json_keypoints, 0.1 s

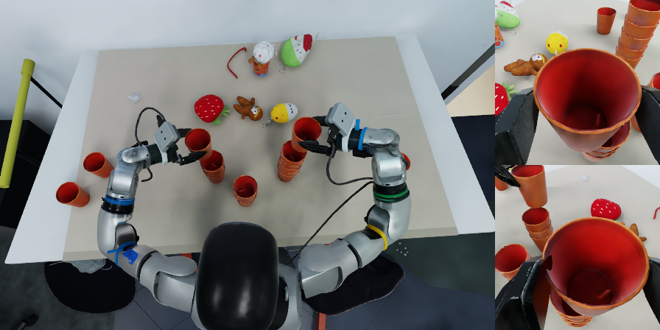R 316 -171 277, 47 77 -43, 86 -51 1, 66. L 343 105 216, 38 -85 -36, -91 -41 0, 66. Camera 2 1 872, 38 -3 -93, -9 -100 0
{"right": {"points": [260.2, -263.6, 327.9, 279.1, -148.6, 276.2, 353.3, -192.9, 276.9]}, "left": {"points": [297.8, 207.1, 259.4, 303.8, 87.3, 216.2, 382.4, 122.1, 216.1]}}

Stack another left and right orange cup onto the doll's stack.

{"right": {"points": [253.3, -226.8, 327.5, 255.3, -112.2, 275.8, 326.0, -138.2, 275.8]}, "left": {"points": [277.2, 166.2, 268.4, 258.4, 49.2, 226.4, 332.6, 61.6, 225.9]}}
